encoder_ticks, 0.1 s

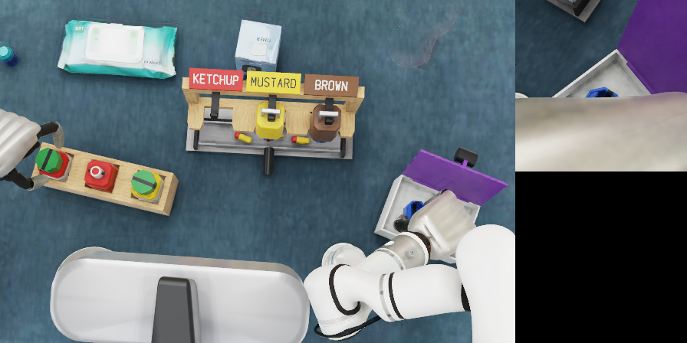R joints 72 -106 21 -94 39 113 -20, 344 -235 74, 40 29 -87, 54 -84 -3, 36, tips -19 93 122, -34 129 145, -32 81 87, -42 81 67, -56 83 55. L joints -42 -59 19 -78 89 59 -27, 384 358 148, -12 -43 -89, 95 -31 3, 47, tips -3 90 126, 12 135 147, 18 80 84, 35 78 77, 50 82 63. Camera 205 21 1124, 18 1 -98, 5 -100 0
2862,845,2286,975,2495,3330,1826,36,-19,93,122,-34,129,145,-32,81,87,-42,81,67,-56,83,55,1565,1380,2268,1159,3061,2720,1737,47,-3,90,126,12,135,147,18,80,84,35,78,77,50,82,63

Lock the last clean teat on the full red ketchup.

2878,898,2332,901,2530,3379,1822,0,-19,93,122,-34,129,145,-32,81,87,-42,81,67,-56,83,55,1574,1384,2262,1136,3064,2743,1732,54,-3,90,125,12,135,147,18,80,84,35,78,77,50,82,63
